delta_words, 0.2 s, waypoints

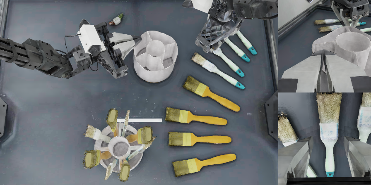R 236 791 381, 11 99 -12, 75 -1 66, 40. L -10 712 352, 90 12 42, 42 -1 -91, 0. Camera 822, 0 96 28, 100 0 0

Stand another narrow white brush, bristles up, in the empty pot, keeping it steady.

R left 2 down 9 away 5 tipaway 0 close 1 L left 8 down 26 near 7 tipnear 2 tipleft 4
